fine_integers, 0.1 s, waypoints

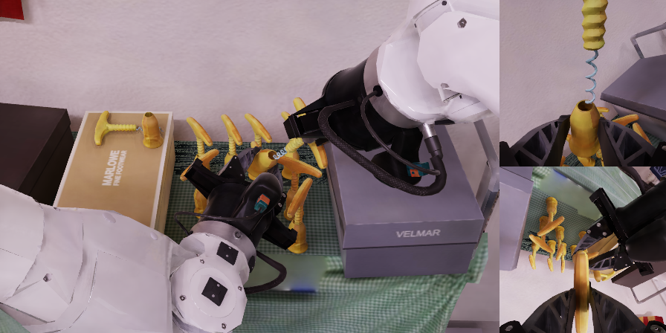R 505 -38 305, 48 41 -78, -51 85 14, 12. L 561 11 202, 95 -29 -11, -30 -79 -54, 28. Camera 14 5 728, 71 3 -70, 3 -100 -2
50542,-3841,30495,-6161,24252,4012,1235,56126,1128,20204,-20035,9251,-19653,2799

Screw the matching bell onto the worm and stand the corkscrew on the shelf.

50130,-3454,30695,-12374,21464,1696,0,56190,1048,20207,-20146,9269,-19658,0
